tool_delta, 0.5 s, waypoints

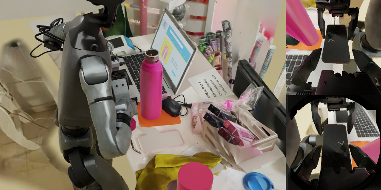R -83 859 974, -22 58 78, 96 1 26, 73. L -100 854 1025, 21 61 -76, -96 -1 -27, 82. Camera 917, 0 64 77, 100 0 0

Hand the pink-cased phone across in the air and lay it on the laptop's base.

R500500500500500500459 L498502503499499500496
